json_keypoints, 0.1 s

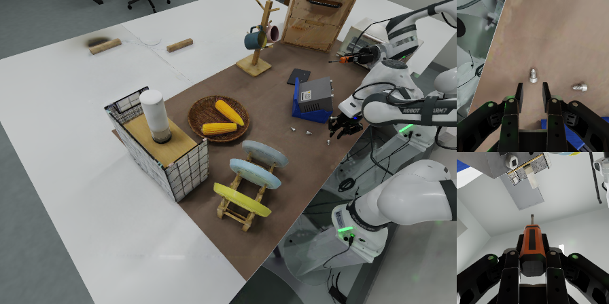R 437 -56 242, 32 94 9, -86 25 44, 25. L 268 196 68, 0 0 -100, 89 46 0, 30. Camera 254 958 743, 34 -44 -83, -72 -69 8
{"right": {"points": [399.0, -169.6, 230.6, 456.5, -61.9, 231.8, 417.6, -50.8, 251.5]}, "left": {"points": [268.0, 195.2, 188.5, 290.1, 207.1, 68.4, 245.3, 184.1, 68.5]}}

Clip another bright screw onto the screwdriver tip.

{"right": {"points": [398.9, -169.5, 231.1, 446.7, -59.5, 241.9, 427.5, -53.0, 241.6]}, "left": {"points": [270.2, 195.5, 153.3, 292.1, 207.2, 33.3, 247.6, 184.3, 33.3]}}
